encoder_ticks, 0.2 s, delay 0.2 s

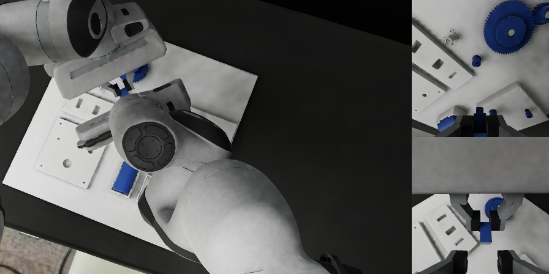R joints 25 33 7 -120 -53 183 86, 497 154 107, 36 34 -87, 68 -73 0, 27. L joints -2 31 1 -111 -24 115 16, 530 180 102, -39 -36 -85, 68 -73 0, 11. Camera 268 -56 1109, 21 6 -98, 28 -96 0
2328,2427,2130,683,1440,4131,3024,27,2023,2396,2060,781,1770,3361,2235,11

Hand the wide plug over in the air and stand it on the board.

2341,2458,2117,717,1439,4137,3028,28,2023,2400,2060,785,1770,3361,2235,0
